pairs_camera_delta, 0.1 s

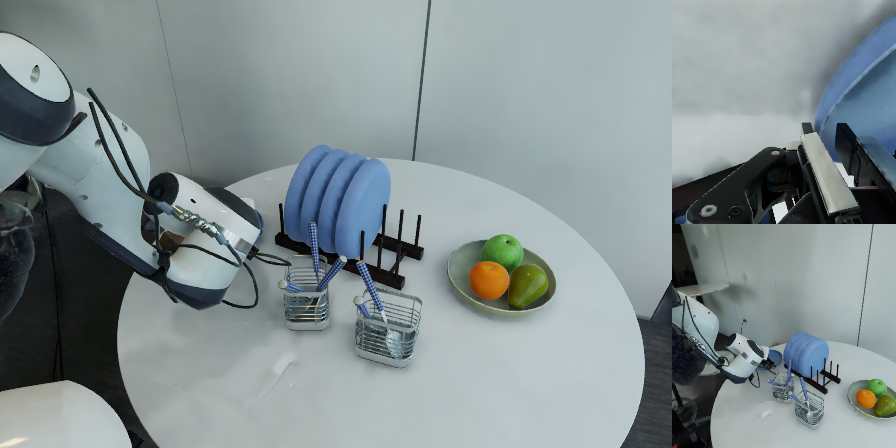R -191 42 1070, 21 26 94, -73 -60 33, 22. Camera 710, 0 -80 -60

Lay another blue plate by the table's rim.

position x=-5 y=-10 z=-32 rotation rx=-1.3 ry=+2.4 rz=+0.7 grip=+8
